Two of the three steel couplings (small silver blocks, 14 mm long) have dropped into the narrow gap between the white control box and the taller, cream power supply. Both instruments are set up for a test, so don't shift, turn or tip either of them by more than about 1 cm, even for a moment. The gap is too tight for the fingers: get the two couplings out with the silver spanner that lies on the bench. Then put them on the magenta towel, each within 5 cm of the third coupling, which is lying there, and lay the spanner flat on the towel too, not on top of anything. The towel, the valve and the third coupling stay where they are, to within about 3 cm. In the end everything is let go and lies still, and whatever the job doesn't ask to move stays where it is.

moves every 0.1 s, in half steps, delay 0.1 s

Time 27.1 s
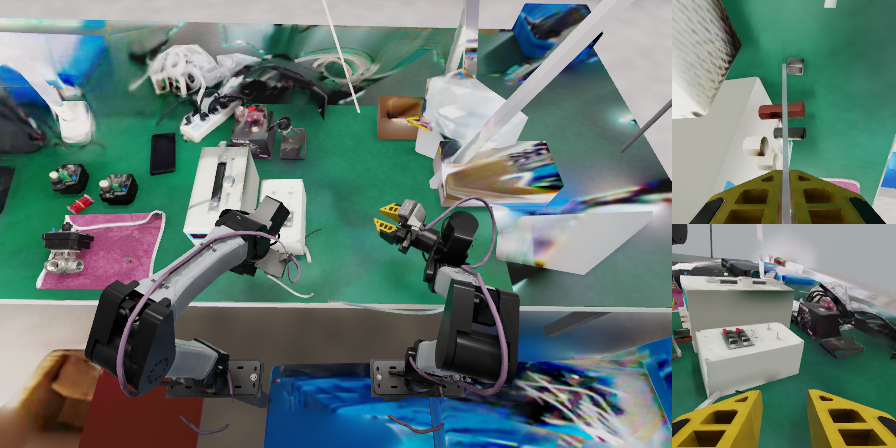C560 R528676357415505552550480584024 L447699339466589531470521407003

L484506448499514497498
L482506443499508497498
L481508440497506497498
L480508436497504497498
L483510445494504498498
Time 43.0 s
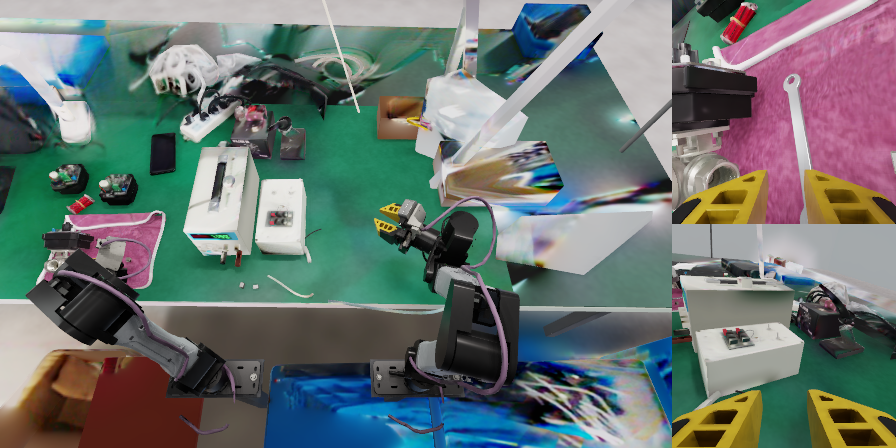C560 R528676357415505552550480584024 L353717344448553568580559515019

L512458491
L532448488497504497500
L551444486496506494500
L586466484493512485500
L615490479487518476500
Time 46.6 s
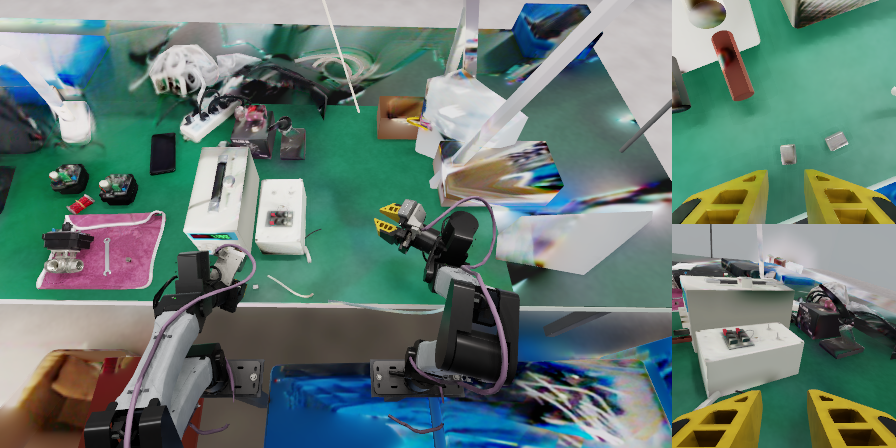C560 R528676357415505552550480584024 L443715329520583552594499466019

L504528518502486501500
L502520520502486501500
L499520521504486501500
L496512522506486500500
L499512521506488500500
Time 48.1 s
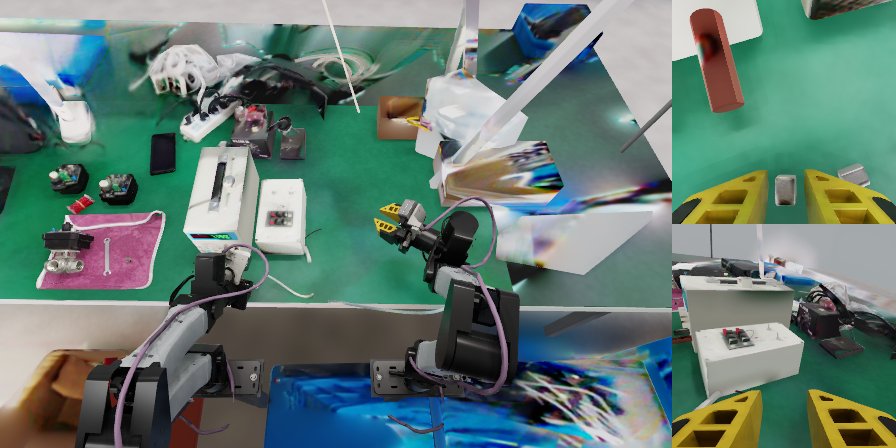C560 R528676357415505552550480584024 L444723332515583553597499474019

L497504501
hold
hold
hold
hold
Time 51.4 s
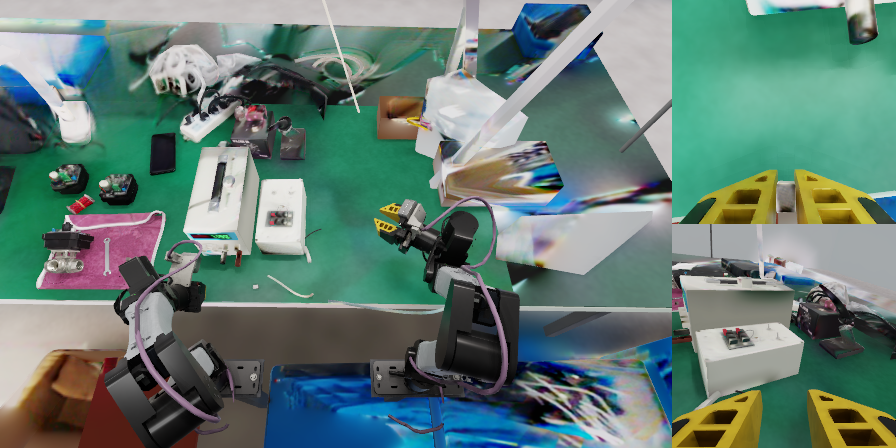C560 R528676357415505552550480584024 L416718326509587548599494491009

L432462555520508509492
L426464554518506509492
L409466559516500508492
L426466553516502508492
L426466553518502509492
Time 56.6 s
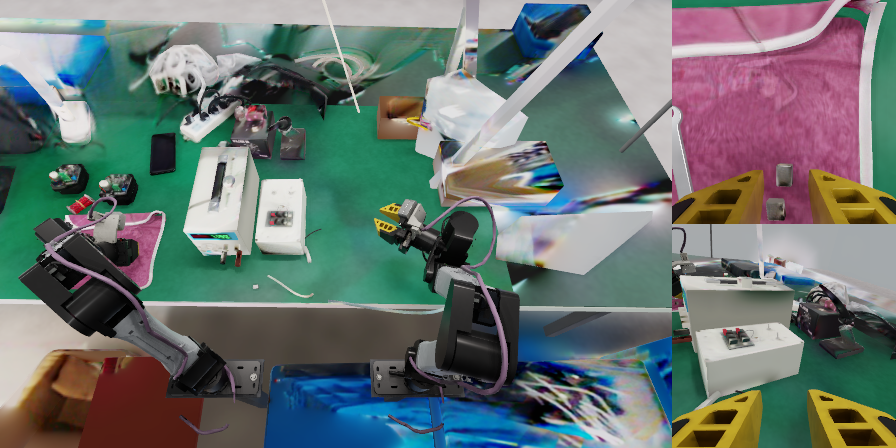C560 R528676357415505552550480584024 L369715353499582557600499503024

L627500417501508498500
L628502424502508501500
L629496440505508504500
L631494453507510505500
L635496461508508503500
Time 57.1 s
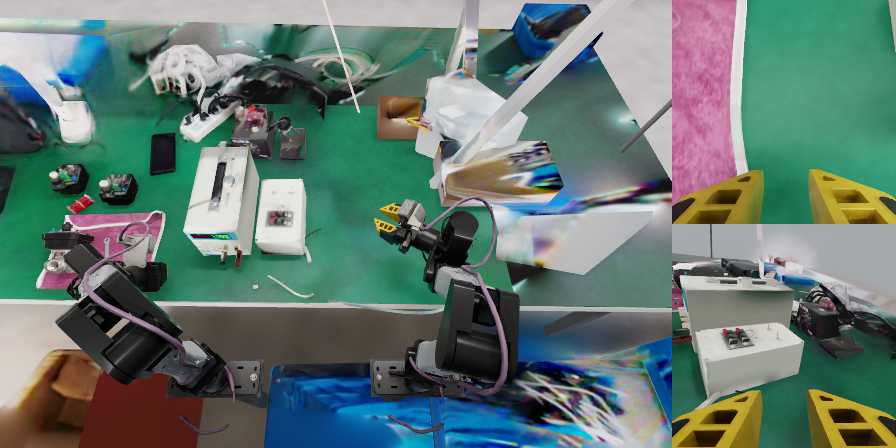C560 R528676357415505552550480584024 L396714336503581558600498498024

L635502461506506502500
L636506457503502499500
L635512454501498498500
L634518458497494497500
L628524460493492495500
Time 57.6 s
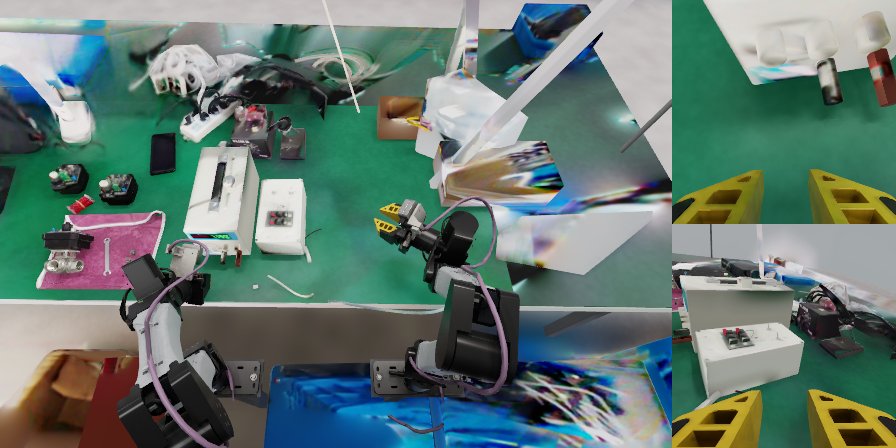C560 R528676357415505552550480584024 L427710332509575565599501485024

L615528468489486496500
L595530478488478498500
L565530485491470501500
L538524494497464503500
L506514506502464505500
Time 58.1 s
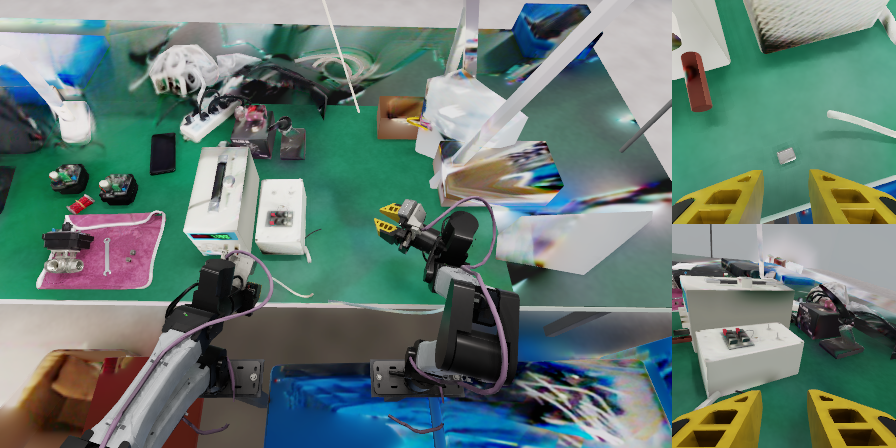C560 R528676357415505552550480584024 L454713327518579559597497475024

L492508512507468505500
L482500515511474504500
L482496515511480504500
L483498511509486505500
L485500507507490505500
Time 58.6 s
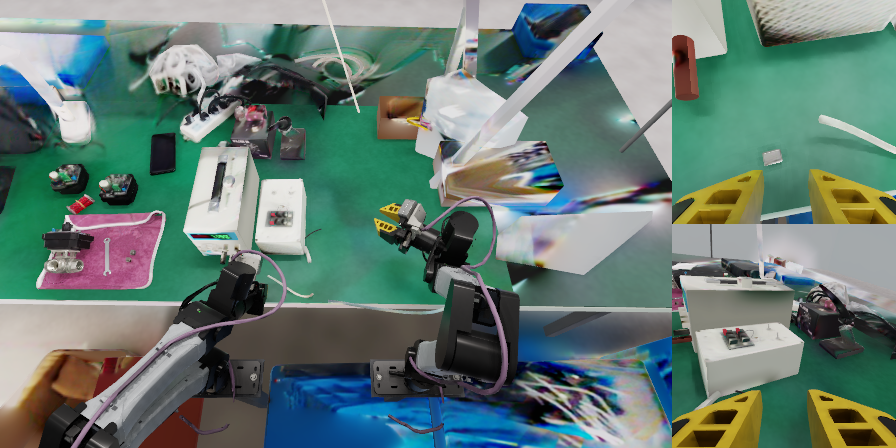C560 R528676357415505552550480584024 L455714327512579560599497485024

L485500505506492506500
L487500506506492506500
L488500504507494505500
L491502501505496504500
L494504500
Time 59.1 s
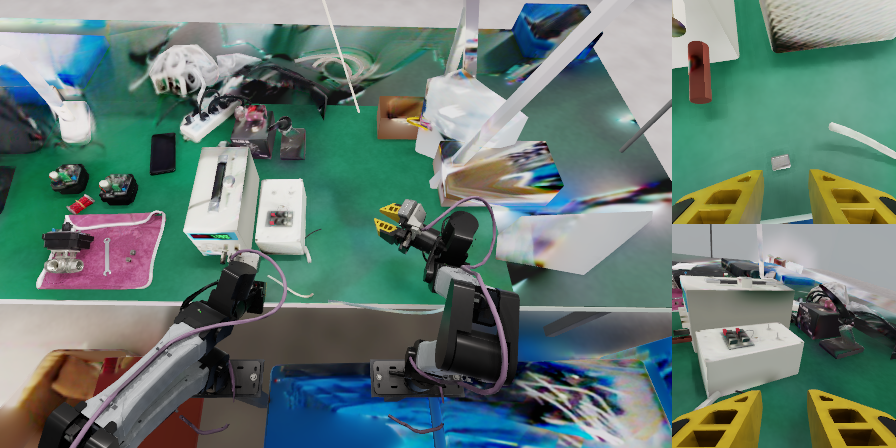C560 R528676357415505552550480584024 L453714328508578563599500488024

L496504499
hold
hold
hold
L501506503
L502512505
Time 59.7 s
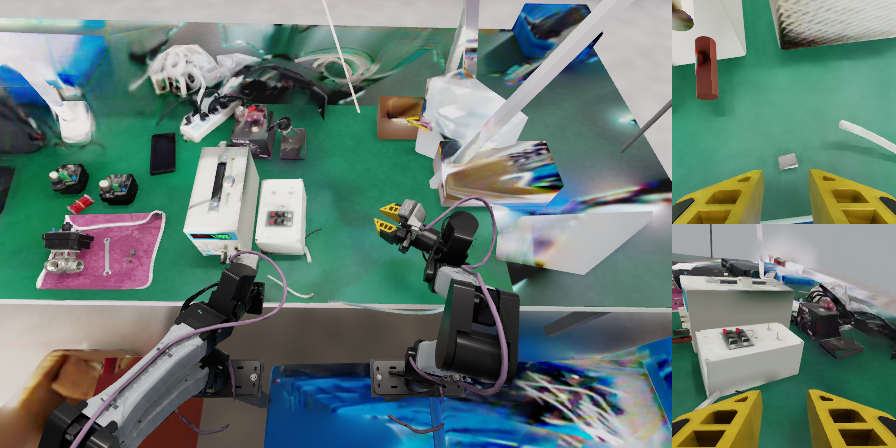C560 R528676357415505552550480584024 L452714328506577563599501489024

L504520512
L505524517498504499500
L505522517
L505516517
L509510518503506497500
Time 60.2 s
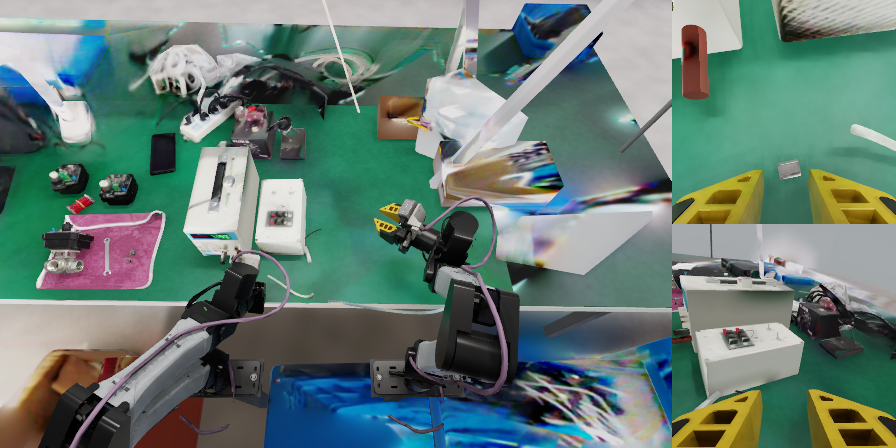C560 R528676357415505552550480584024 L452719330505579561599501489024

L508512513503506497500
L509514512503506497500
L507514509503504497500
L506512508
L506508508
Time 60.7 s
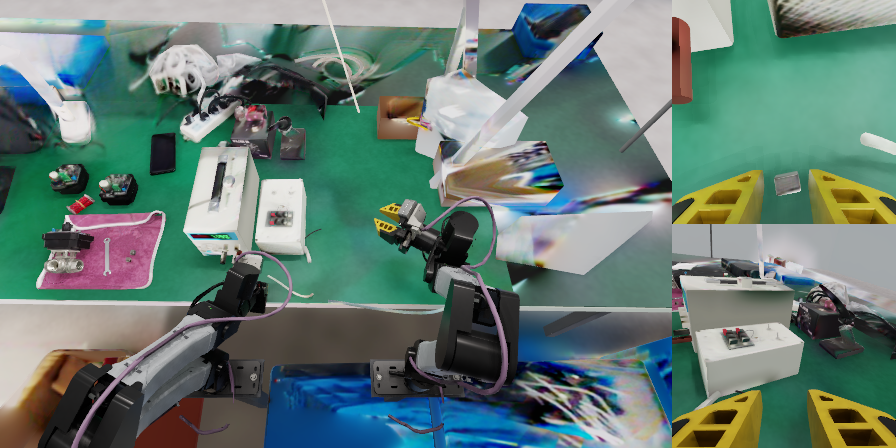C560 R528676357415505552550480584024 L453722331506578562599501488024

L504506508
L504504506
L503504503
L504502501
hold
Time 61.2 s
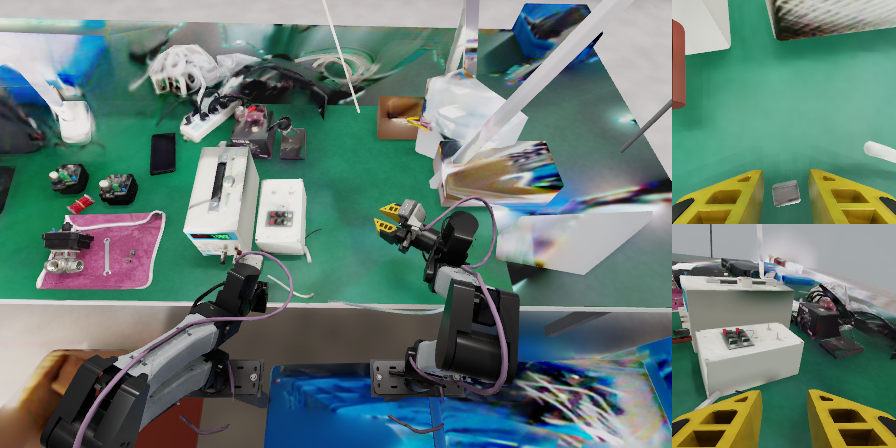C560 R528676357415505552550480584024 L453723332507577563599501489024

L501504498
L501504498
L501504498
L501504498
hold
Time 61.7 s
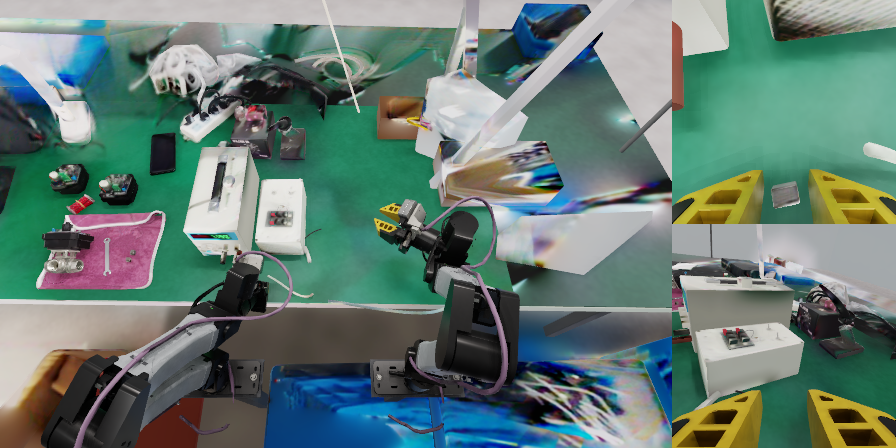C560 R528676357415505552550480584024 L453723332508577563599500488024

hold
hold
hold
L500500500500500500475
L500500500500500500475
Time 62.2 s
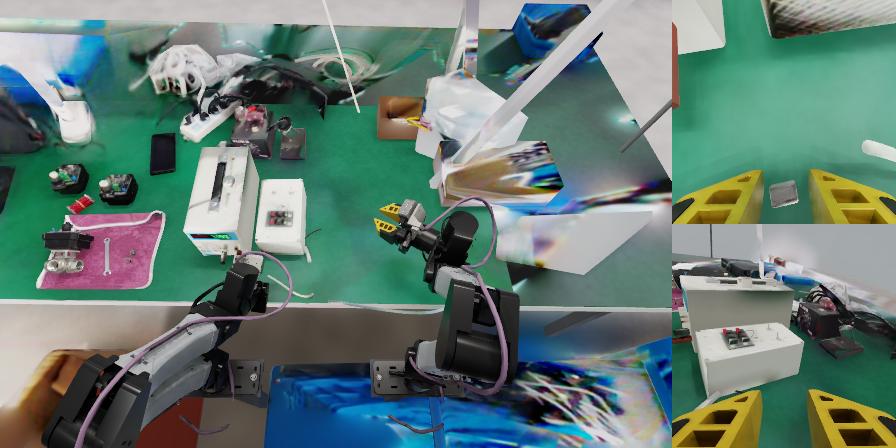C560 R528676357415505552550480584024 L453723332508578563599500487013

L500500500500500500488
L500500500500500500488
L500500500500500500488
L499492496
L499482491
L486466485
L474452478497496501490
L448456479496492501490
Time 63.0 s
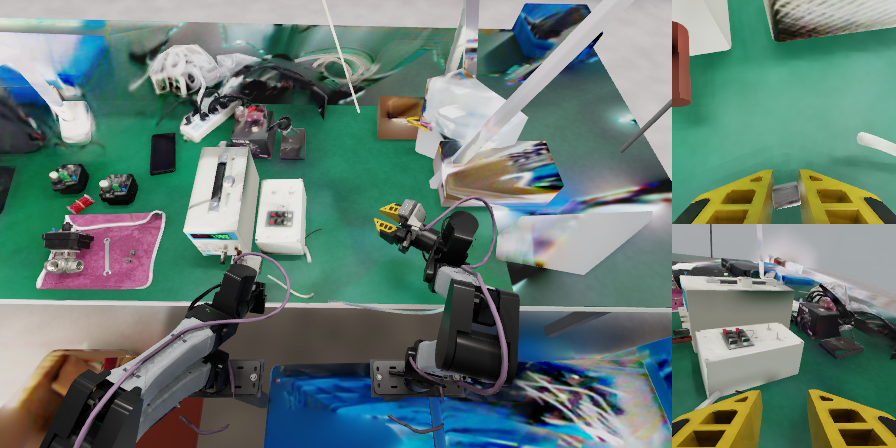C560 R528676357415505552550480584024 L452720330508576564599499488013

L429462484493492502490
L436482482490494503490
L442490484490500503490
L445488489493506502490
L437480499498502499490
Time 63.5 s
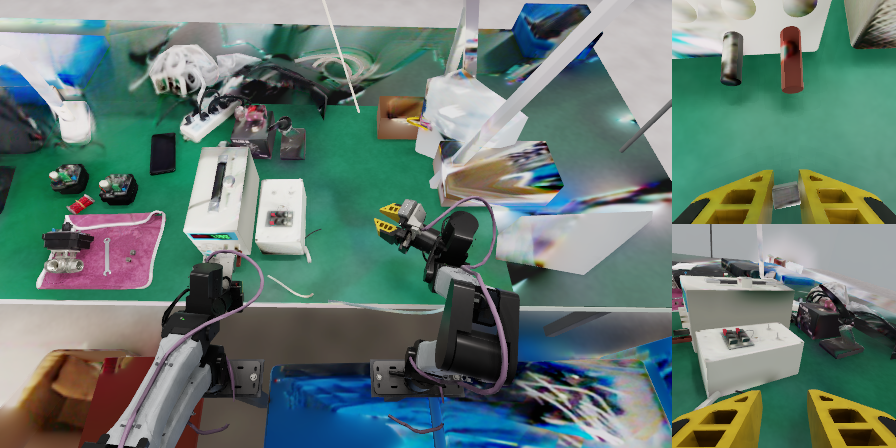C560 R528676357415505552550480584024 L437716328500577564600500500013

L436474507503504499490
L440474515504508499490
L435476517504506499490
L458474523508510501490
L453468532512510502490
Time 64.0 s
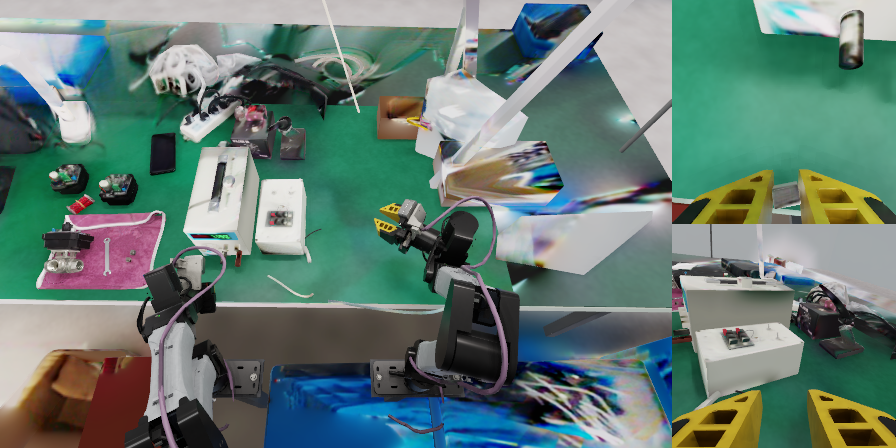C560 R528676357415505552550480584024 L419717326494581558599498512013

L441466534513508505490
L418466535513500505490
L435468534513502505490
L436468537513504505490
L431468539513502507490
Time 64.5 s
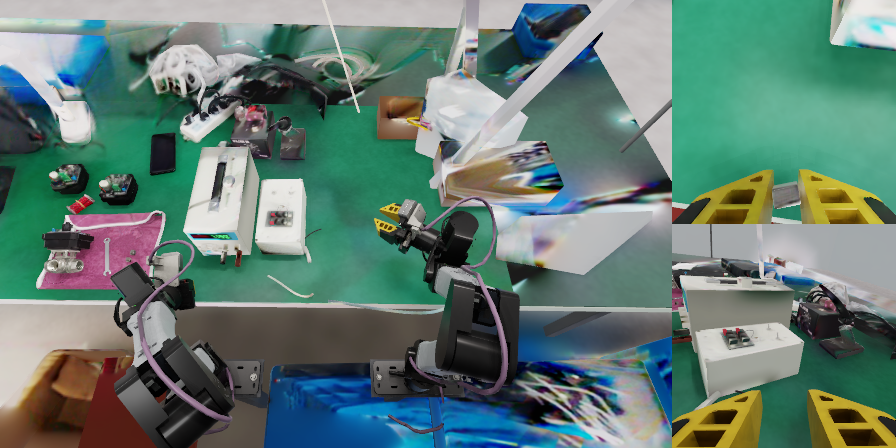C560 R528676357415505552550480584024 L409717328494581558599497515013

L411468541513498507490
L430472537513498507490
L431474539511500506490
L428476542509498503490
L414480546509496503490
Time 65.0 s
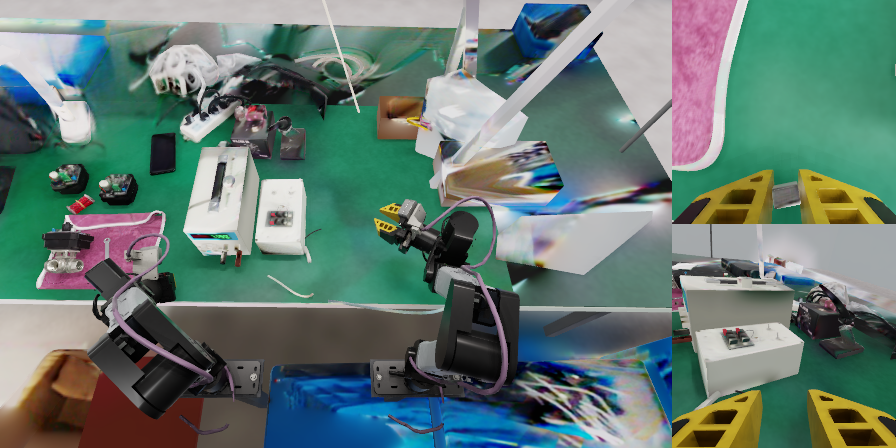C560 R528676357415505552550480584024 L394717332490581559598498519013

L428478541509496503490
L431480539509496503490
L428482541508496503490
L417484543508494503490
L432484537508496503490
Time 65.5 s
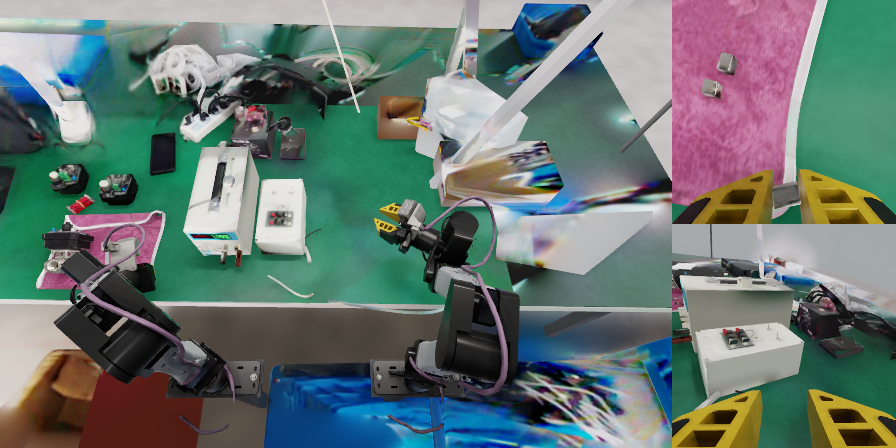C560 R528676357415505552550480584024 L379717338486580559597499525013

L442488533508496503490
L452494528506496500490
L455498526504496499490
L462496525504496499490
L471498522506498500490
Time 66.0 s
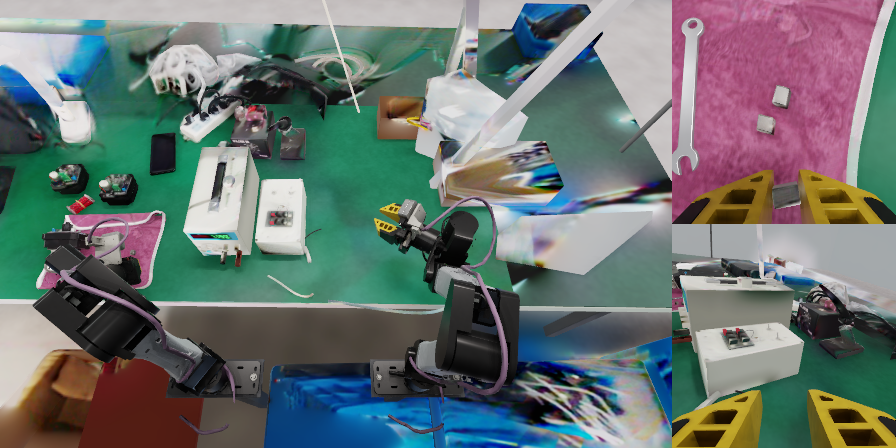C560 R528676357415505552550480584024 L370718342484579559596499527013

L479502516
L483506513
L487504512
L492504512
L493506513
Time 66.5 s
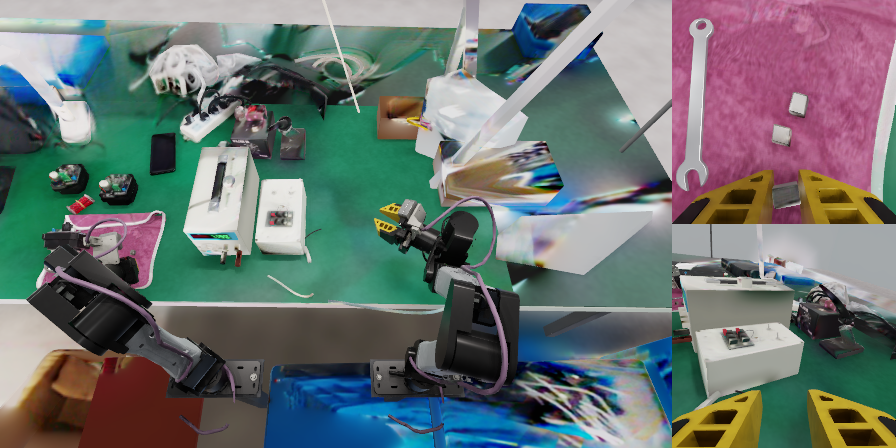C560 R528676357415505552550480584024 L368720342483579559596500528013

L494506511
L497508508
L500508506
L502504507503500497514
L502504505501500496514
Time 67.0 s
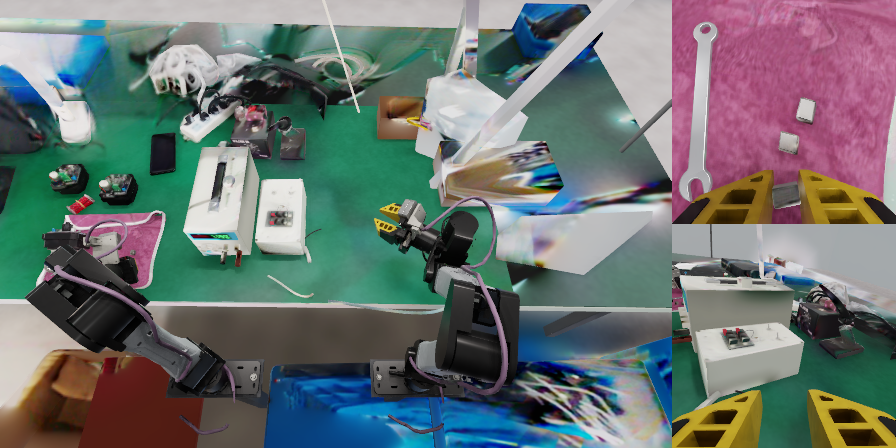C560 R528676357415505552550480584024 L366721343482578560596501528014

L505504504502500494512
L505506504
L505504504
L505504504
L505500504
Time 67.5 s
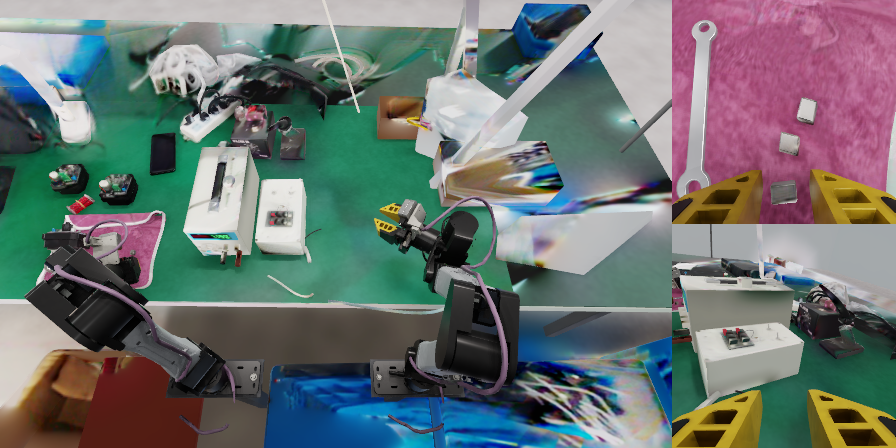C560 R528676357415505552550480584024 L367722343482578560596500528025

L503498503
hold
hold
hold
hold
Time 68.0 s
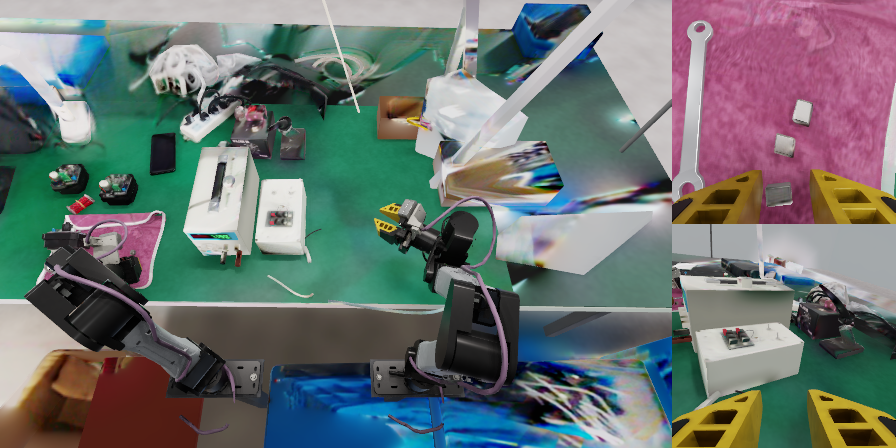C560 R528676357415505552550480584024 L367722344484578561596498528025

L501490498
L501482496
L503452486497500501534
L504420478497500501534
L503386463492500504519
L507368451490500503500
L514394450487502502500
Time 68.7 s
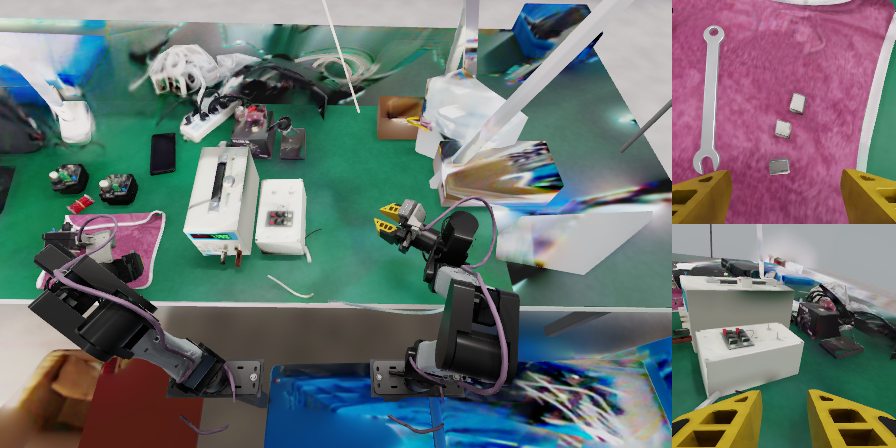C560 R528676357415505552550480584024 L367709340483579559596498530059

L524430451484504497500
L526472462485504495500
L520492473487504495500
L510492482491502501500
L500484487496502505500
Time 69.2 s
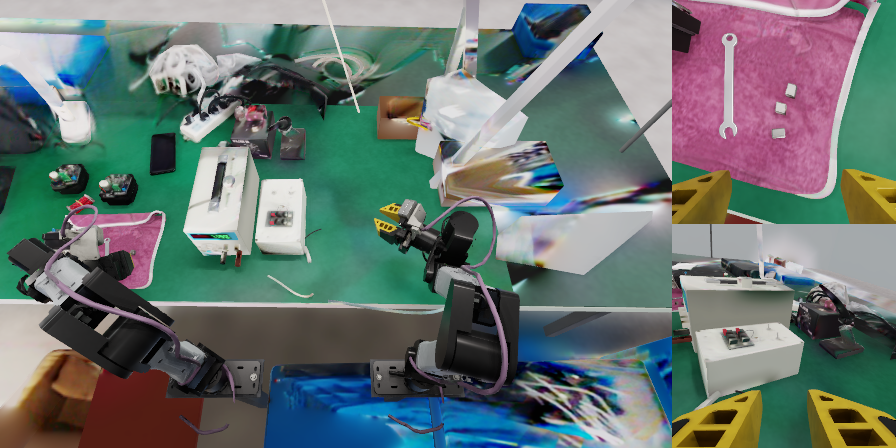C560 R528676357415505552550480584024 L371702335488583555596495529059

L494482492497500508500
L492480493499500510500
L493480495499500510500
L492484497499500508500
L494490498
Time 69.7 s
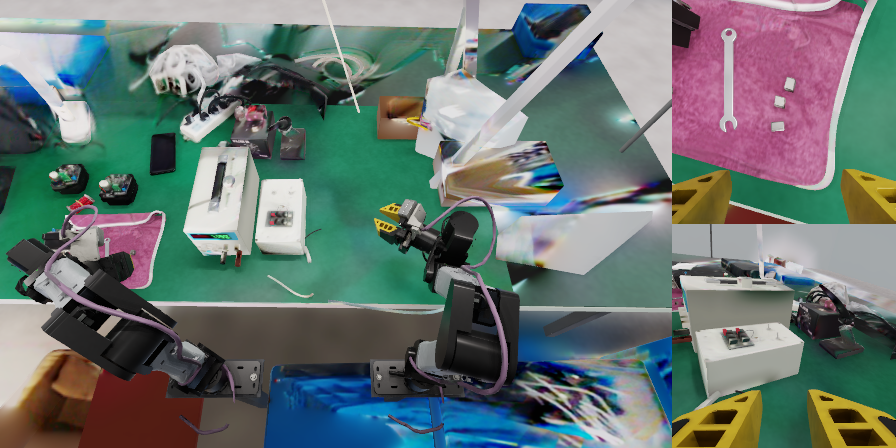C560 R528676357415505552550480584024 L370701334486583554596497528059

hold
hold
hold
hold
hold
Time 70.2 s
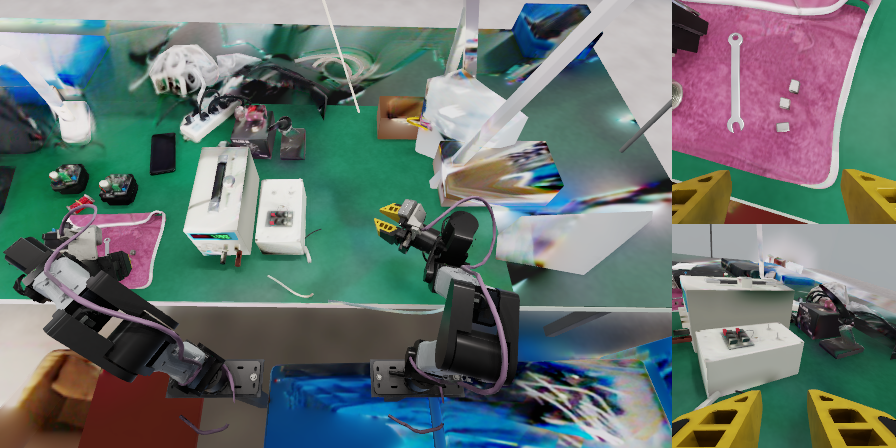C560 R528676357415505552550480584024 L370700334485583554596499528059

hold
hold
hold
hold
hold
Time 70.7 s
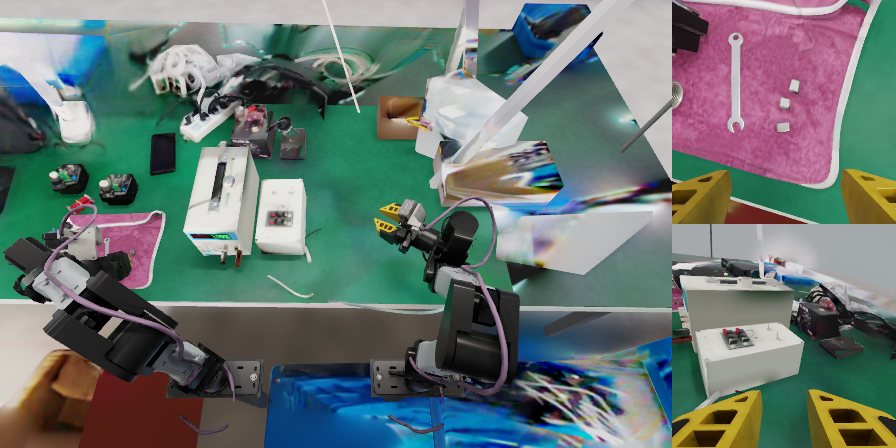C560 R528676357415505552550480584024 L370700334485583554596499528059

hold
hold
hold
hold
hold
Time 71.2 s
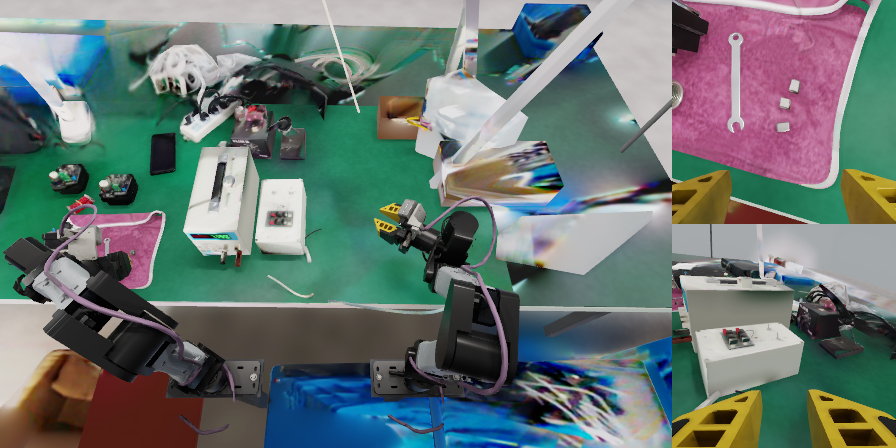C560 R528676357415505552550480584024 L370700334485583554596499528059

done
